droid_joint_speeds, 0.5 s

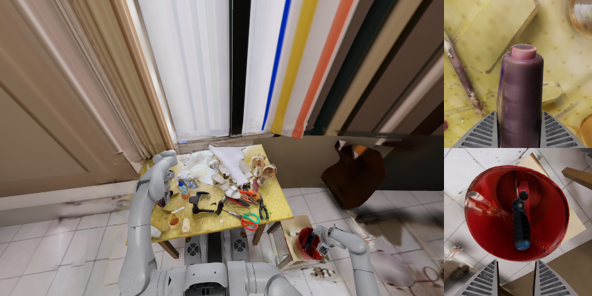R joints -157 -49 78 -113 -50 62 55, 220 -642 3, 29 -24 -93, 64 77 0, 45. L joints -31 5 164 -54 -82 72 -71, 484 326 67, -32 19 -93, -49 -87 0, 51. Camera -77 -61 1121, 69 -3 -72, -6 -100 -3

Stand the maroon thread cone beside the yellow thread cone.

[0.00, 0.00, 0.00, 0.00, 0.00, 0.00, 0.00, 0.62, -0.37, 0.73, 0.11, -0.17, -0.40, -0.59, 0.54, 0.73]
